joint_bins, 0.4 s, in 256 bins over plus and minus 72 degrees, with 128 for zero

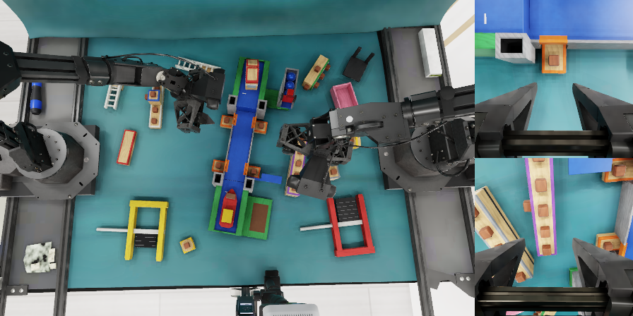R joints 1 -4 33 0 57 -72, -8 -151 113, 0 7 -100, 27 96 7, 51. L joints 24 9 34 -39 27 66, 111 68 59, -9 -49 -87, -98 18 0, 38. Camera -164 7 800, 21 0 -98, -2 -100 0

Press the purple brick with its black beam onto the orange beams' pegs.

128 134 130 128 124 126 199 128 128 128 128 128 128 148
